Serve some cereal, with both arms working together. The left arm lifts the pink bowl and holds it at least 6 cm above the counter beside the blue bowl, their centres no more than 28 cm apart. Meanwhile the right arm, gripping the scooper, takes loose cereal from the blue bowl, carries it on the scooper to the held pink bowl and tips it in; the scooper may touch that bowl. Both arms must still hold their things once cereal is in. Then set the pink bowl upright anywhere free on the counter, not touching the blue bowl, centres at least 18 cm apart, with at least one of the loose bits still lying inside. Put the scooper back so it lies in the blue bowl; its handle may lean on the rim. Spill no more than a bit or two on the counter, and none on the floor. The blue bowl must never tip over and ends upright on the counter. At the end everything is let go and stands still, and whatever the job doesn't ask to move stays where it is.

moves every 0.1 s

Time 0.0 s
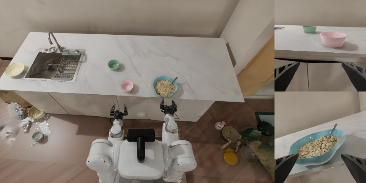C559 R558787408504511599595530492076e548769266 L455797398500518598600498500077e452767258

R505495510497502502500 L500496509496500498500
R510489521494505503500 L499493517493500497500
R513480529494507504493 L499484525493500496491
R512477531494507504493 L499485526491500495491
R512478532494506504491 L499483527491500495491
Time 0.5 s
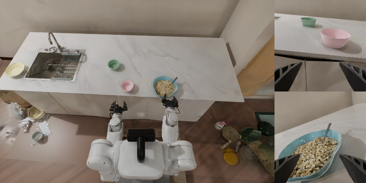C559 R563784418512525596592533480069e546770277 L455795407502534594600492501068e453769267

R512478532495506504495 L498483527492500495500
R513482533494507505493 L498485527492500495494
R513485534493507505495 L499486528492500495500
R513488535493507505493 L499488528491500495493
R513491535493507505495 L499490528491500495495
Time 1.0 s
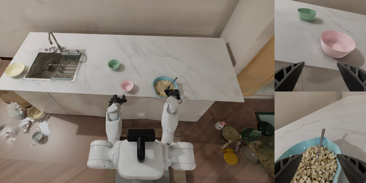C559 R571780433522540589586535463059e543768297 L455791419506550587599483502058e454770285

R512495535493507505493 L498492529492500495493
R512498535493507505495 L499495529492500495495
R506497523496504503500 L499496518495499497500
R504497520497503503495 L500496516496499498500
R506504519495504503495 L501501515495500498500
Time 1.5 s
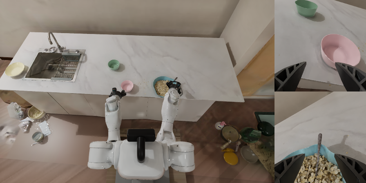C559 R576781444527550582580536452051e541761314 L455790429509559580597478505053e455767300

R507503519495504503500 L500498518496500497500
R504499514498502502500 L500499511497500498500
R505499511498502501500 L499499509497500499493
R505501510498503501500 L500500508497500499493e494496512
R505500510498502501500 L500499508498500499500e493496511
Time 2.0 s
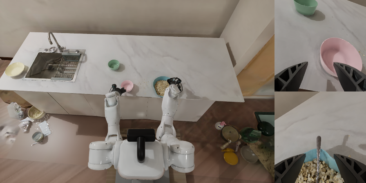C559 R578783450529556578576536446050e542756323 L455790435511563577597475506046e455765308

R504500509498502501500 L499500507498500500500
R505500507 L500500506498500499500
R503499508499502501500 L500499506
R504500507498502501500 L500499506498500499500
R503500506 L500499505
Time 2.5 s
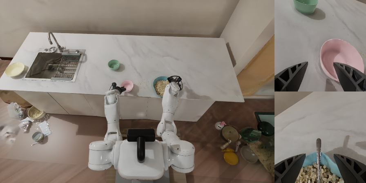C559 R580784454530559575574535443050e543752327 L455790437512566575596475507046e454763312

R502498503 L499498503
hold
hold
hold
R504504508499498502487 L501506507500500500491
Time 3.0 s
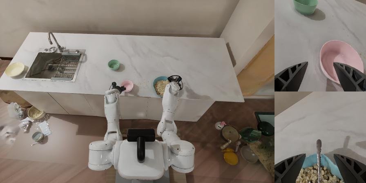C559 R580784455530559575574535443047e544751329 L455790438512566574596474507044e454762313

R507509516499497504487 L502511513500500500491
R510510518499497503486 L503512515500500500489
R509508516500498502492 L502509513500501500494
R507506513500498501495 L502507510
R505505510 L500505509
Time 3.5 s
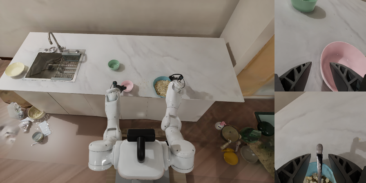C559 R583789462524561576575538446031e550745335 L455795444513566574596474507033e453760317

R504503508 L502505507
R502503507 L501504506
R502503507 L501503506
R502502505 L500501504
R502502504 L500502504
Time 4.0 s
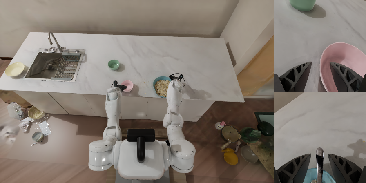C559 R584791464523561576575538446031e553740338 L456797446513566574596474507033e452759320

R502503505 L501503505e493498504
R501503504 L501502504e493498503
R501500503500500500469 L499500502500500501467
R501499501500500500469 L500499501500500500467
R501499501500500500482 L500499501500500500481
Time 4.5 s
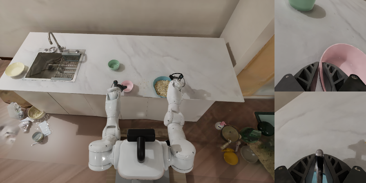C559 R584792466523561576575538446011e554738340 L456798447513566574596474507005e451758320

R500499500500500500489
R500500500500500500489
R500500500500500500489
hold
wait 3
R500497500 L502489500
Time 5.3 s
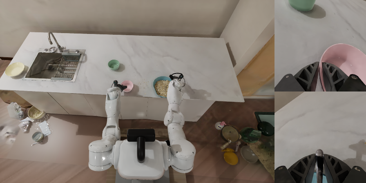C559 R584791466524561576575538446011e554738340 L456798447512566574596474507005e451758321

R500493500 L504477500500502500496
R499489500 L508466503502504500496
R498489500500500499490 L508462504502504500496
R497488500502499496490 L514467503502508499496
R495488500504498494490 L521470503502511499496
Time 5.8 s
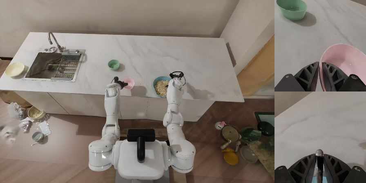C559 R584785466525559577577536447011e553740339 L461785447520566572596474498005e449756323

R493490500505498493490 L526478503501514500496
R492492500505499492490 L530482503501517501496
R492491500505499492490 L530491502501518502496
R492492500505498492490 L532494502501518501496
R493491500506498491490 L533496503501518500496
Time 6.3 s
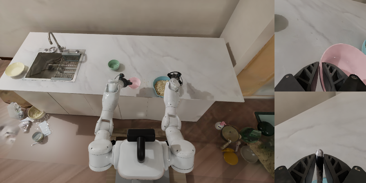C559 R581779467531547583582530452011e550745335 L477779448541566563591473469005e438749330

R493492500506498491490 L532496503501518501496
R495496500503499495490 L518497502500510501496
R496497500502499496490 L516496502500509501496
R496494501503499495490 L520497501501511500496e494481514
R495494500503499495490 L519496503501511500496e496480514
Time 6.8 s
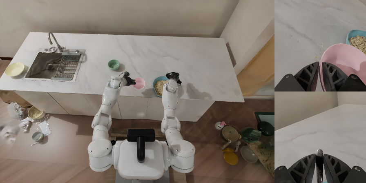C559 R579776467534538586586524455011e549747333 L488779448553566553583473450005e435741337

R496497500502499497490 L510499502500506501496
R497497500502499497490 L510497502501505500496
R497497500502499497490 L514497500501506500496
R497497500502500497490 L512497501501506500496
R498497500 L511496501501505500496
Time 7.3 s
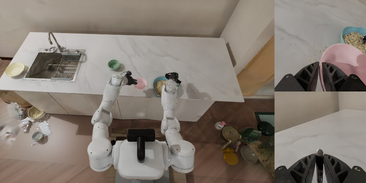C559 R578774467535534587587521456011e549748332 L492779448557566548578474443005e436735340

R497498500501499498490 L510497501500505500496
R498498500502499498490 L511497500500505499496
R498498500502499497490 L511497501501505500496
L508498501501503500496
L505497501
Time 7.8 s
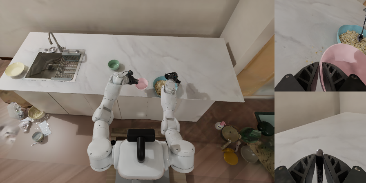C559 R577773467535531588588520458011e549749331 L495779449560566545574474438005e438732343

L503497500e497497501
L504497500
L501497501
L502497500
L502497500
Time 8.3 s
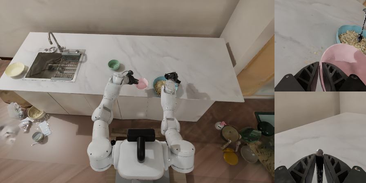C559 R577773467535531588589519458011e549749331 L495778449560566545574474438005e438731343

L502498500
L502499500
L502498500
L502498500
L503498500
L503498500
L503497500
L503497500
L503497500
L503497500
L503497500
L503498500
L502498500
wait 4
R498506498
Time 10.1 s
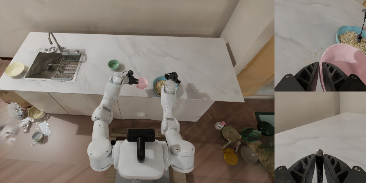C559 R578773467535530588589519458011e549749331 L496778449561566545574474438005e438731343

R495512496500500501490
R490514493
R486513491
R484508490
R482505489
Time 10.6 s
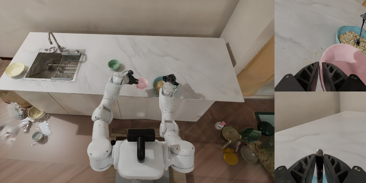C559 R573777464535530588588520458011e546752327 L496778449561566545574474438005e438731343

R480504488
R480504487
R480504487
R480504487
R480504488
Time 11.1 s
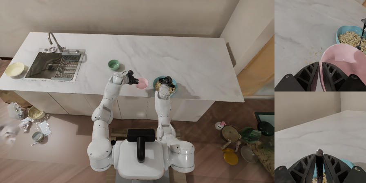C559 R564777458535530589588520458011e541756322 L496778449561566545574474438005e438731343

R480504488
R484504489
R487505491499500502490
R490505493
R490504494
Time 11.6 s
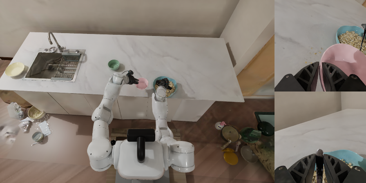C559 R558778454535531588588521458011e538758318 L496778449561566545574474438005e438731343

R496506497495500508490
R502508500491500516490
R507502504491500518490
R507497506492500518490e505489517
R509486508492500517490e506485521
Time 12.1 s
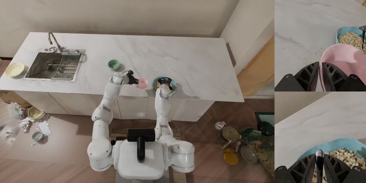C559 R559782454523552582580537454011e537755322 L496778449561566545574474438005e438731343

R514475509492500515490
R509477508496501509490
R503486505
R498499501
R498502500
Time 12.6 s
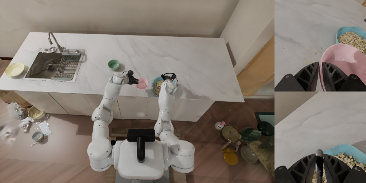C559 R562776456518558579576543451011e538751328 L496778449561566545574474438005e438731343

R498502500
hold
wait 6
R491490503501496500490
R483480507501493500490
R479471511502492500490
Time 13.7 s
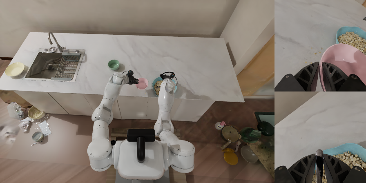C559 R558772457513559580579543456011e538750329 L496778449561566545574474438005e438731343

R478468512502491500490
R476469512502491500490
R476471512502491500490
R472478511503491501490e507492509
R469482512503491501490e508494507
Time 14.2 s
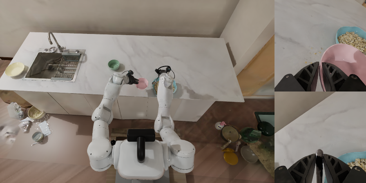C559 R543760463498557582584546471011e538745333 L496778449561566545574474438005e438731343

R472491511503492499490
R470494511504492500490
R467498510503492501490
R467499510503492501490
R466497510504492501490
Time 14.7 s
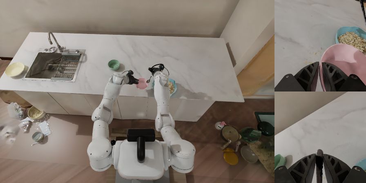C559 R527758468485552584587548486011e539742336 L496778449561566545574474438005e438731343

R466498510504492501490
R466498510503492501490
R465498510503492501490
R471495507508493503490
R477495503512495505490
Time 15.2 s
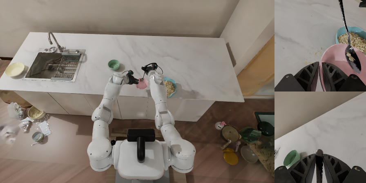C559 R510756472472542586585552503011e539739338 L496778449561566545574474438005e438731343

R492500496514498506490
R502502491515499508490
R509502487516500509490
R510503486516500509490
R510502485516500509490
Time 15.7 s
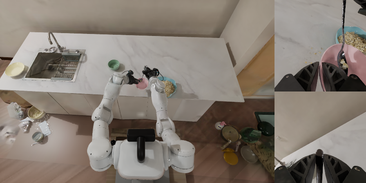C559 R510752468466509593576561522011e541750329 L496778449561566545574474438005e438731343

R510501485516501509490
R510501485515501508490
R507502486512500507490
R507503489510500505490
R504503494505500503490
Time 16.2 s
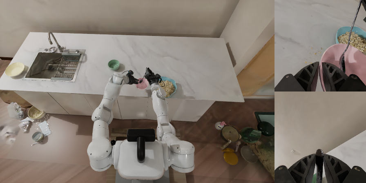C559 R514750462467483593568564536011e542755324 L496778449561566545574474438005e438731343

R504503496504500502490
R504499494506500503490
R505500493506500503490
R504500493506500503490
R504500493507500504490
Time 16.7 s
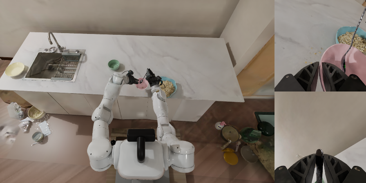C559 R516749459468471590564563543011e542756323 L496778449561566545574474438005e438731343

R503502496504500502490
R501502499
hold
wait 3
R497488506494500497490
R494478511488500493490
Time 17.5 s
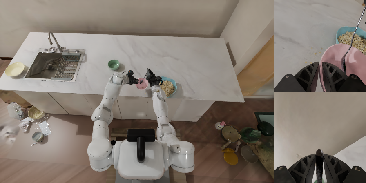C559 R515748461467477592566564539011e542756323 L496778449561566545574474438005e438731343

R499473511487501492490
R505479511485502492490
R517492507487504494490 L497503500500498500496
R527501503491506496490 L495505500500497500496
R533515501491508497490 L491509499500495500496
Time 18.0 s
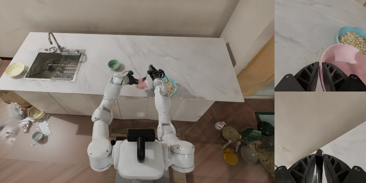C559 R522744465472502596574564520011e543755324 L495779449559566547576475440005e437733342

R532519500490508497490 L489509499500494500496
R531519500490507498490 L490510498499495500496
R531518500491507498490 L490509499500495500496
R532518500491507497490 L489509500500494500496
R531518500491507497490 L489510499500494500496
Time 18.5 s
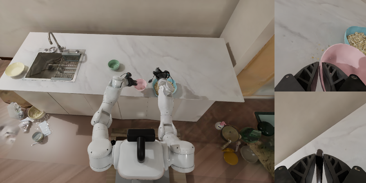C559 R538754465485520597578562499011e544755324 L491783448555566552581475447005e435738338

R532516501491507497490 L489510499500495500496e492506493
R531516501491507497490 L489510498499495499496e491505494
R532517501491507497490 L488511499500495501496
R532517500491507498490 L491511499500495501496
R532517500491508498490 L491510499500495500496
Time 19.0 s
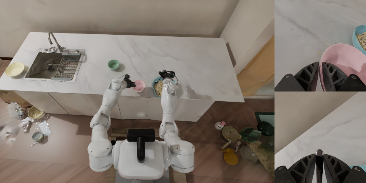C559 R554763465499536593580557479011e547753326 L486787448550566556585474454005e433741336

R531517501491507497490 L492509500500496499496
R530517501491507497490 L493510500500497500496
R532516501491507497490 L493511500500497500496
R531516501490507498490 L495511499
R532516501490507497490 L496512499
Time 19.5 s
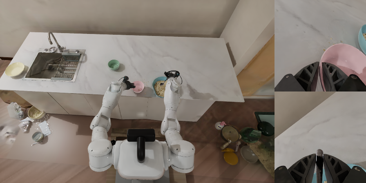C559 R569772465512551585579548460011e549749331 L484792448548565558587474458005e433744334

R531515501491507497490 L498511500
R531517501491507498490 L499512500
R527519501493506498490 L500510499
R522519501495505498490 L499508500
R514516500496503499490 L499506500
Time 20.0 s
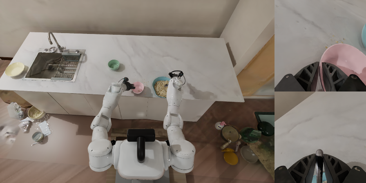C559 R581781465522560577576539448011e553743337 L484796448548565558587474458005e434744334

R507514500 L499505500e496497501
R504513500 L499502500e495497501
R501514499 L496502501
R501512499 L497502501
R501510500 L498501501
